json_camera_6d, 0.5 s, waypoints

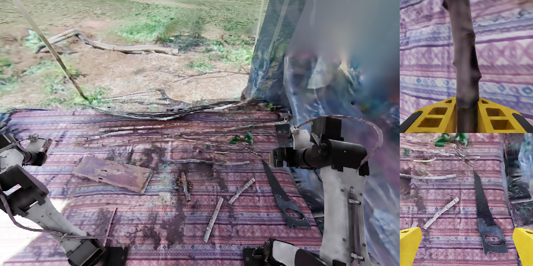R 319 93 613, 0 18 98, 100 1 0, 94. L -813 130 865, -34 18 92, 93 21 30, 16. Camera 838, 0 -64 -77
{"right": {"position": [0.319, 0.093, 0.613], "rotation": [0.005, -0.983, 0.182, 1.000, 0.005, -0.001], "gripper": 0.094}, "left": {"position": [-0.813, 0.130, 0.865], "rotation": [0.137, -0.960, 0.243, 0.931, 0.209, 0.301], "gripper": 0.016}}

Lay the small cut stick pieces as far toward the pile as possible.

{"right": {"position": [0.319, 0.093, 0.613], "rotation": [0.005, -0.983, 0.182, 1.000, 0.005, -0.001], "gripper": 0.094}, "left": {"position": [-0.839, 0.105, 0.870], "rotation": [0.223, -0.949, 0.224, 0.912, 0.284, 0.296], "gripper": 0.000}}
